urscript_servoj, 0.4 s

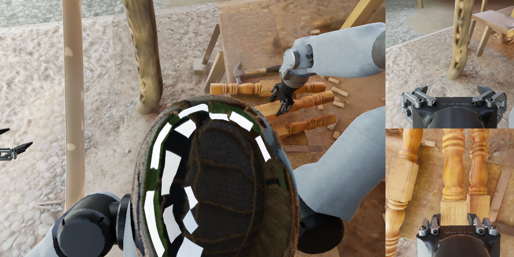R joints -99 -65 30 105 -125 -4 41, 416 -319 104, 1 0 -100, -97 -25 -1, 53. L joints 121 -40 -108 -94 -33 26 80, 297 563 192, 69 -40 -60, -50 -86 0, 102. Camera -45 17 894, 44 -2 -90, -4 -100 0
servoj([-1.7365, -1.1394, 0.5179, 1.8409, -2.1885, -0.0612, 0.7229]) # right
rq_move(121) # right
servoj([2.1183, -0.6910, -1.8797, -1.6401, -0.5674, 0.4585, 1.3947]) # left
rq_move(0) # left

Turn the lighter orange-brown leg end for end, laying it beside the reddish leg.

servoj([-1.8380, -1.1311, 0.5172, 1.8239, -2.2080, -0.0451, 0.6603]) # right
rq_move(225) # right
